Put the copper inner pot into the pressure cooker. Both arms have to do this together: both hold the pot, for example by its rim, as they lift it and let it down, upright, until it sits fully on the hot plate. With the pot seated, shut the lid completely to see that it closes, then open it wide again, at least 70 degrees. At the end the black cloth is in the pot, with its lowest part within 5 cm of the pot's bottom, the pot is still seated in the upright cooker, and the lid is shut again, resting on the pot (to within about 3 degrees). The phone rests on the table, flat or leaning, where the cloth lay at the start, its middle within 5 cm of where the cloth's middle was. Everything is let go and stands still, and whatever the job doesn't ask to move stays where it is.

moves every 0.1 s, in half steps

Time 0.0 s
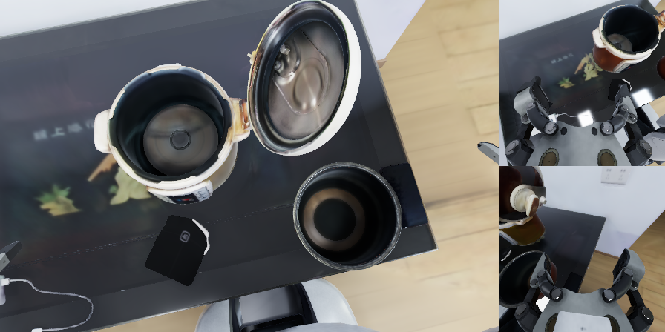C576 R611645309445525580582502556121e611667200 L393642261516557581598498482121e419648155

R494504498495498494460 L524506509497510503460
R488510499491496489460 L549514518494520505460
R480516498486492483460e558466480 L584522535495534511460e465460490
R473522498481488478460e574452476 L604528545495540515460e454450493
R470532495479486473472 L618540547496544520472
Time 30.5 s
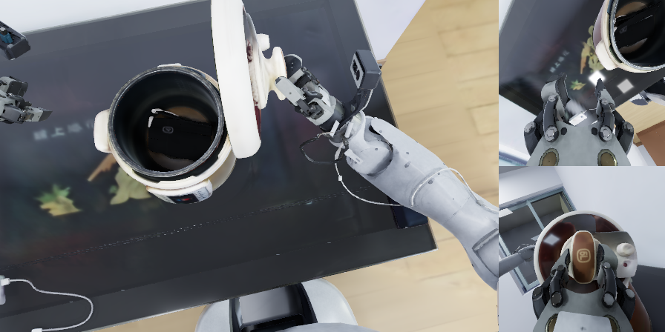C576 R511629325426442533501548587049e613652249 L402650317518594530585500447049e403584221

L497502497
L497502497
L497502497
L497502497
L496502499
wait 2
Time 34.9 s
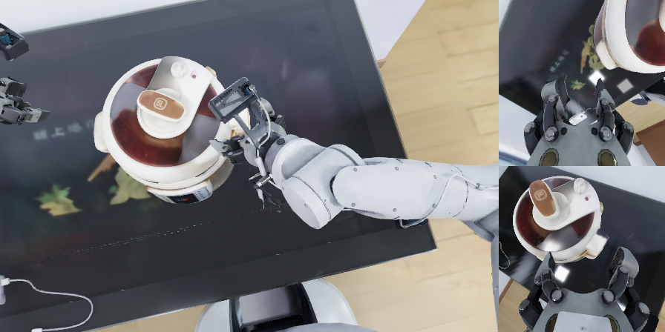C576 R494656310448562559578507562107e603636267 L401650316518594529585500447049e403584221

R609574463486534504500
R609580469485532502500
R604590466481530501500
R600598471477528500500e543570390
R598602472475524499500e542548398
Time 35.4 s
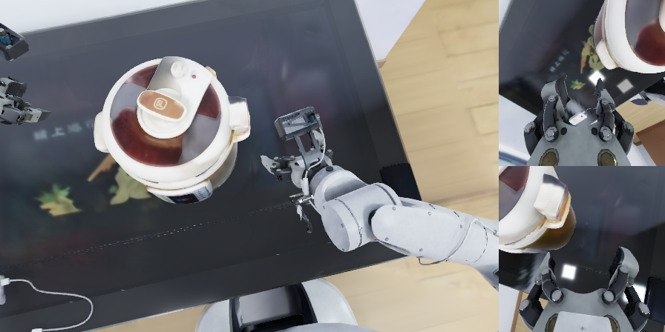C576 R520676304464569562592514538107e617652246 L401650316518594529585500447049e403584221

R599602477474520497500
R598600479473516494500
R603594482474512490500e541504424
R609588482474508488500e536500427
R616574476474506488500
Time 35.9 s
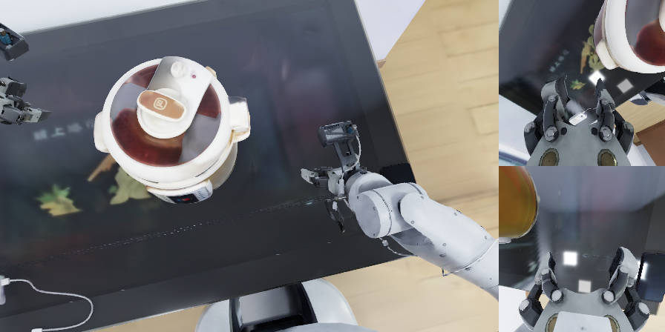C576 R545698299474584548596515525107e628653228 L401650316518594529585500447049e403584221

R625562472475504486500
R631542472480504484500
R636532471482504482500e554448451
R634524469484502483500e550442450
R634524462484504485500
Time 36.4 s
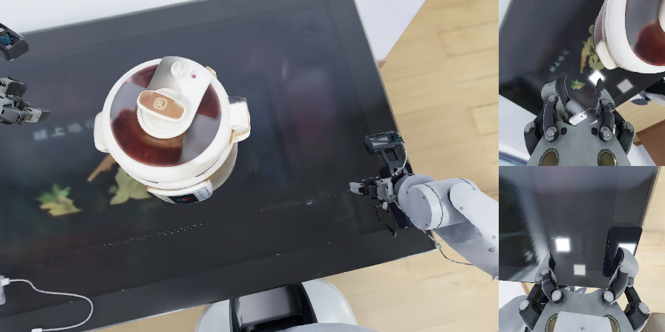C576 R576708292486593533597507521107e641641217 L401650316518594529585500447049e403584221

R629524465488502484500
R622526467490502485500
R589528472492502491500
R563530479495502494500
R529518486
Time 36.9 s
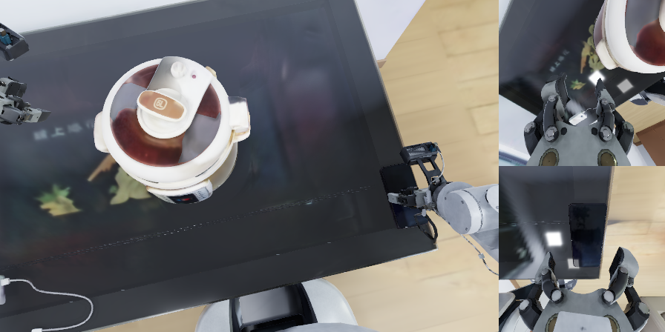C576 R599714287494596527598500520107e647629209 L401650316518594529585500447049e403584221

R509508492
hold
hold
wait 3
R501522502
R505544506
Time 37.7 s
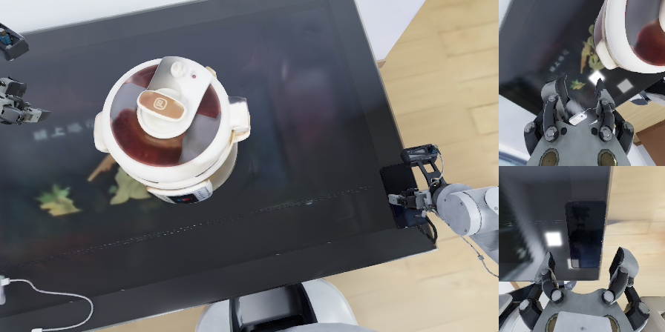C576 R600717287494596527598500520107e647630209 L401650316518594529585500447049e403584221

R508560502
R503564503
R502550501
R500536500
R499516502
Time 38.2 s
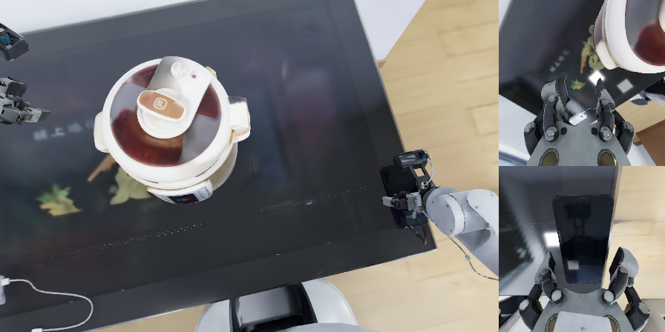C576 R601728287495596527598500520107e644636210 L401650316518594529585500447049e403584221

R500506500
hold
hold
hold
R500498500500502500463
R500496500500502500463
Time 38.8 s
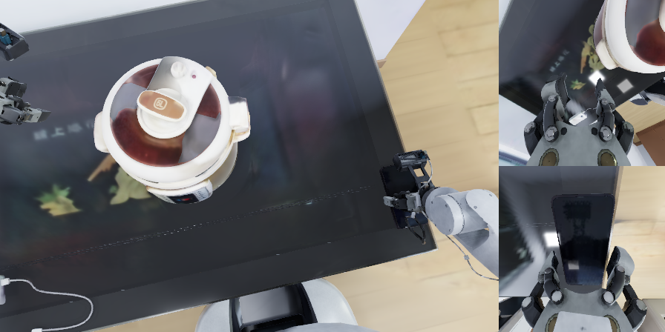C576 R601729287495596527598500520092e644636210 L401650316518594529585500447049e403584221

R500496500500502500474
R501500498500500500485
R496472499500500500485
R494446498500498500485
R458428494502488501490
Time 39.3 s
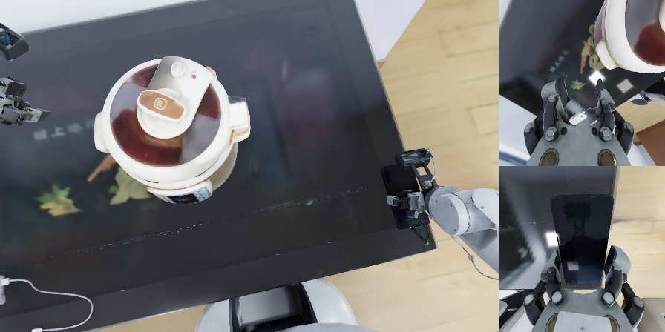C576 R599722286494596527598500520087e645634210 L401650316518594529585500447049e403584221

R424428482501480498490
R386448471500472500490
R371468472502468501490
R363482470501468502490
R358486471501470502490
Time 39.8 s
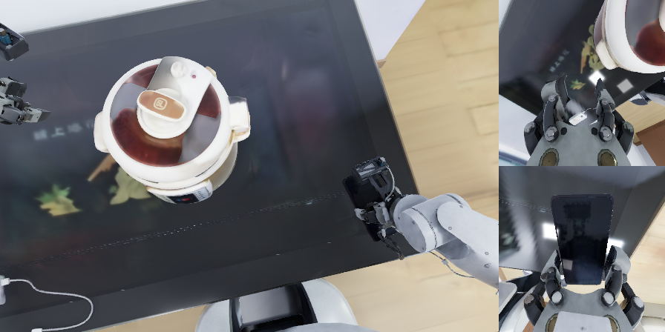C576 R572714279490596524590499543087e641639219 L401650316518594529585500447049e403584221

R355488470501472504490
R351490469501470504490
R351492467501470504490
R352494465501470504490
R354494464501470504490
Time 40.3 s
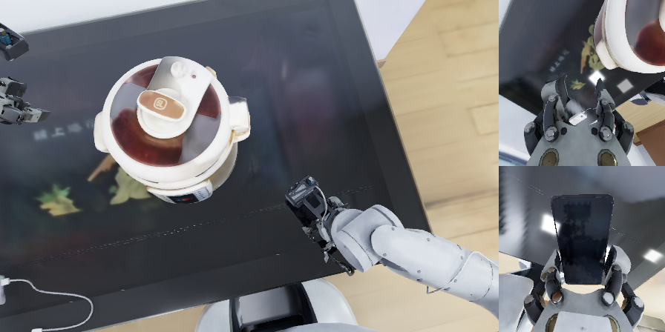C576 R538713270484596521577499564087e621657229 L401650316518594529585500447049e403584221

R354496464499470504490e400540562
R354496464499470504490e400522577
R359496469501470502490
R360496467502470501490
R358498467502470501490e381498559
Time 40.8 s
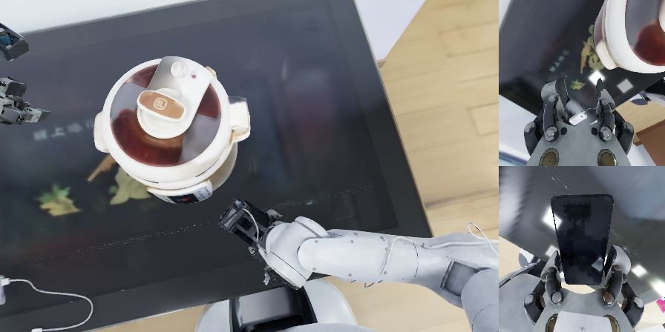C576 R504714261478596515558500582087e595663244 L401650316518594529585500447049e403584221

R358496471501470502490
R357498475501472502490
R357502475499474502490
R355504474499476502490e369472514
R363518478499478502490e376466503
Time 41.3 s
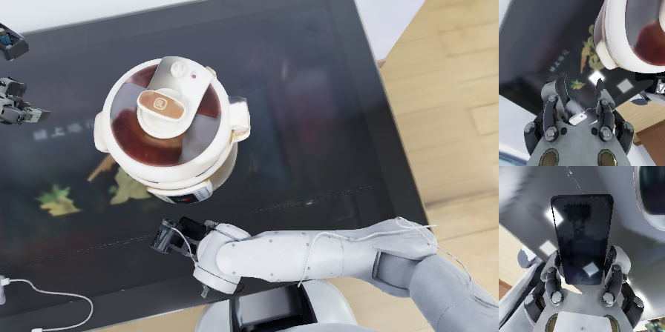C576 R470716255474596509537501593086e566660248 L401650316518594529585500447049e403584221

R373532486502480501490
R418546488501488498490
R455552489500494500490
R485546494
R496536493
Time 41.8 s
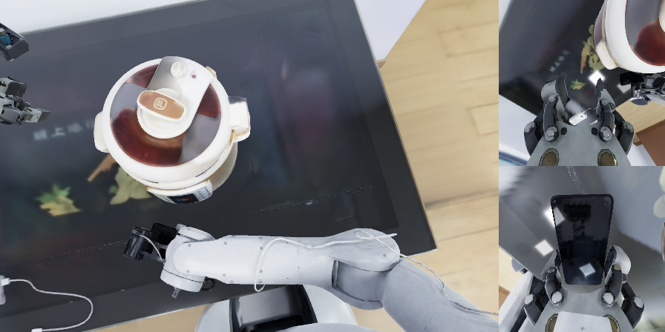C576 R456727254474596508530500595086e551657245 L401650316518594529585500447049e403584221

R497516495e493496502
R497504497e496494507
hold
hold
hold
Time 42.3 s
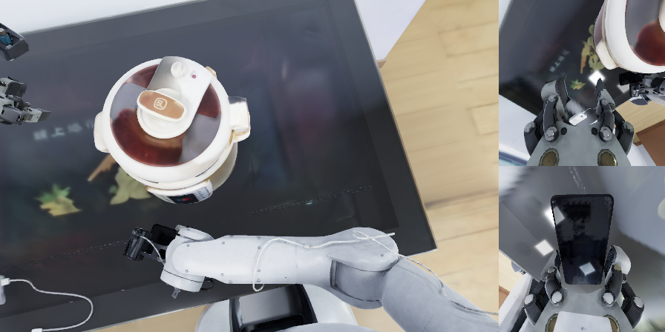C576 R455728253473596508530500595086e550657245 L401650316518594529585500447049e403584221

hold
R501500498500500500521
R501500498500500500521
R500494500500500500517
R502488501
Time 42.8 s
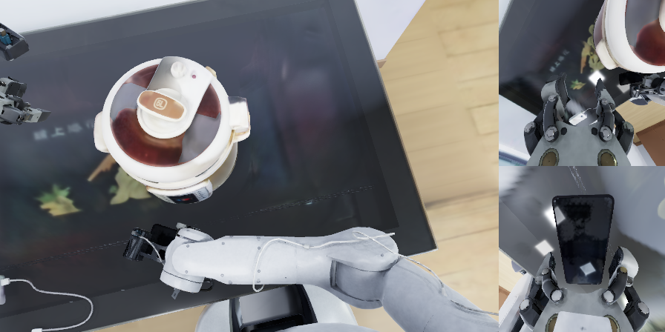C576 R455728253473596508530500595106e550656246 L401650316518594529585500447049e403584221

R506444500
R512404501
R530382505e534470562
R552386507e548464570
R558418515
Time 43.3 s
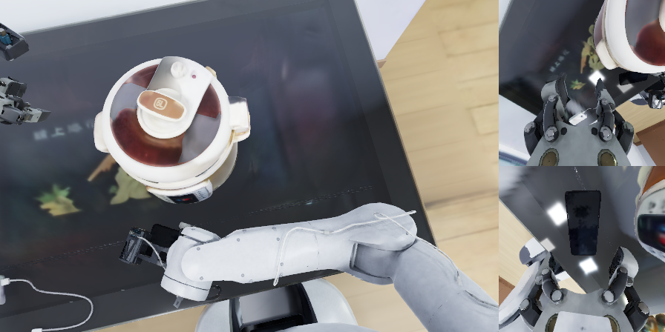C576 R462705252473596507530501595106e556651255 L401650316518594529585500447049e403584221

R547442512
R527474508
R508490507e507484519
R503500503e502486513
R504500507
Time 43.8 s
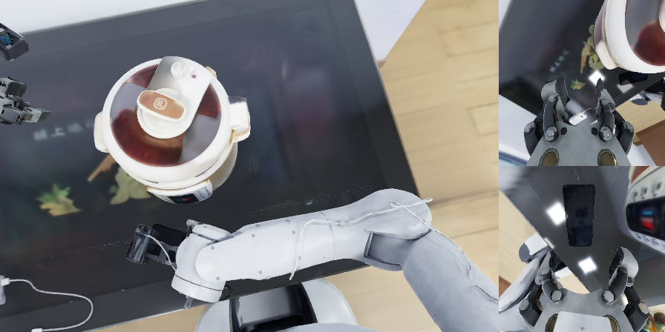C576 R467699253473596508530501595106e560648260 L401650316518594529585500447049e403584221

R503502503
R503502503
hold
hold
hold
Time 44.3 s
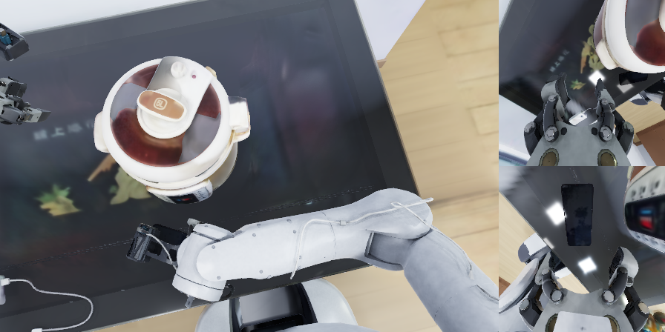C576 R467700253473596508530500595106e561648261 L401650316518594529585500447049e403584221

hold
hold
hold
hold
hold
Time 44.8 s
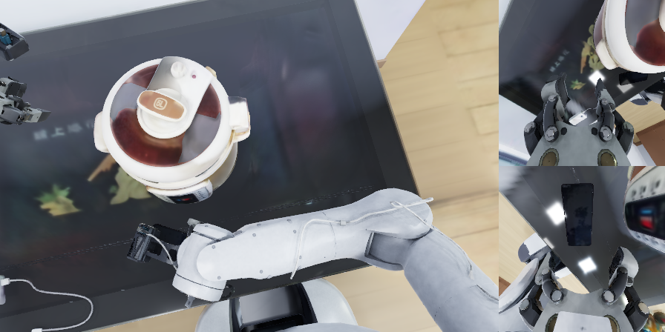C576 R467700253473596508530500595106e561648261 L401650316518594529585500447049e403584221

hold
hold
hold
hold
hold
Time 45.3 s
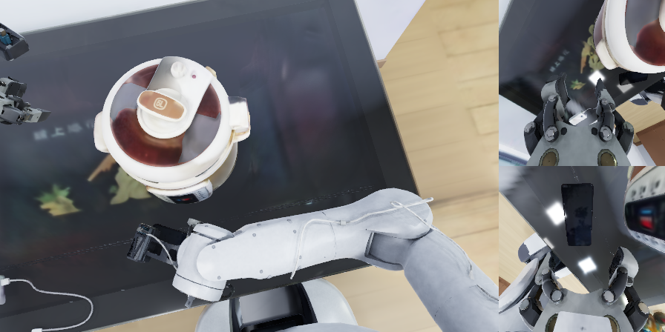C576 R467700253473596508530500595106e561648261 L401650316518594529585500447049e403584221

done
